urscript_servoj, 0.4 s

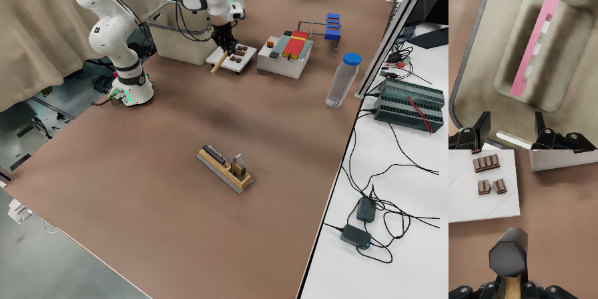R joints 18 -15 13 -149 24 141 -71, 370 -262 216, 2 26 -97, 100 -10 -1, 19. L joints -52 11 -31 -109 3 121 69, 81 -74 274, -5 -4 -100, -45 89 -1, 53. Camera 862 -1147 851, -31 50 -81, 88 48 -3
servoj([0.3143, -0.2674, 0.2260, -2.6037, 0.4272, 2.4541, -1.2405]) # right
rq_move(201) # right
servoj([-0.9120, 0.1952, -0.5437, -1.9031, 0.0566, 2.1046, 1.2052]) # left
rq_move(104) # left

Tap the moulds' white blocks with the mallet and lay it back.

rq_move(254) # right
servoj([-0.9466, 0.1967, -0.4952, -1.8715, 0.0241, 2.0435, 0.4263]) # left
rq_move(106) # left
